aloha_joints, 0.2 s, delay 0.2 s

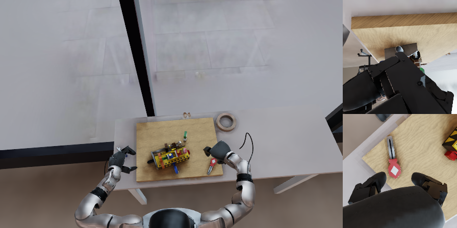R joints -32 -54 25 37 -41 -48 0, 318 -213 82, 1 14 -99, 58 80 12, 46, tips -13 49 128, -14 103 126, -47 34 57. L joints -30 77 -50 -11 -38 17 20, 311 169 120, 14 -82 -55, 99 10 11, 53, tips 29 45 122, 32 108 127, 51 33 44. Camera -41 -21 1173, 49 0 -87, -3 -100 -2
[-0.517, 1.348, -0.870, -0.195, -0.655, 0.304, 0.341, 0.56, 0.029, 0.045, 0.122, 0.032, 0.108, 0.127, 0.051, 0.033, 0.044, -0.566, -0.949, 0.435, 0.654, -0.723, -0.832, 0.003, 0.48, -0.013, 0.049, 0.128, -0.014, 0.103, 0.126, -0.047, 0.034, 0.057]

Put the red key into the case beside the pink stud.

[-0.370, 1.403, -0.814, -0.129, -0.600, -0.039, 0.447, 0.63, 0.029, 0.045, 0.122, 0.032, 0.107, 0.127, 0.051, 0.033, 0.044, -0.664, -0.932, 0.539, 0.745, -0.949, -0.910, -0.122, 0.44, -0.013, 0.048, 0.128, -0.015, 0.103, 0.126, -0.047, 0.034, 0.057]
